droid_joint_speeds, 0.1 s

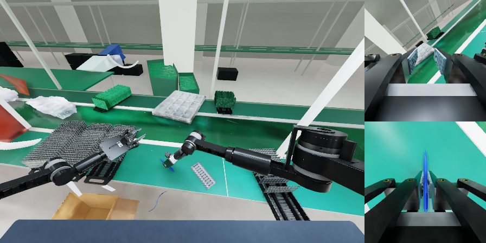R joints -25 103 -40 64 45 10, 562 107 21, 34 37 -87, 74 -67 0, 8. L joints 33 6 -112 109 18 -148, 608 238 252, 82 -54 -18, -54 -63 -55, 35. Torso joints 270. Base. Camera 107 1 750, 77 0 -63, 0 -100 0

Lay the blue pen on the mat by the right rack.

[0.00, 0.00, 0.00, 0.00, 0.00, 0.00, 1.00, 0.00, 0.00, 0.00, 0.00, 0.00, 0.00, 0.55, 0.000, 0.000, 0.000, 0.00]
